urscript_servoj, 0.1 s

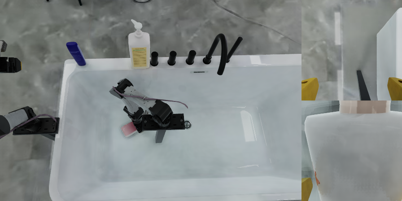R joints 48 201 78 34 -2 108, 118 -164 18, -2 4 -100, -87 -50 0, 93. L joints 20 61 65 -72 8 19, 216 367 679, 40 0 -92, 0 -100 0, 74. Camera -279 -222 1495, 36 -3 -93, -4 -100 2
servoj([0.8418, 3.5124, 1.3665, 0.5909, -0.0369, 1.8795]) # right
rq_move(3) # right
servoj([0.3546, 1.0592, 1.1284, -1.2530, 0.1481, 0.3329]) # left
rq_move(55) # left

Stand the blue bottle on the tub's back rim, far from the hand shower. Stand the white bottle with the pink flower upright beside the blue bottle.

servoj([0.8485, 3.5222, 1.3709, 0.5808, -0.0280, 1.8955]) # right
rq_move(1) # right
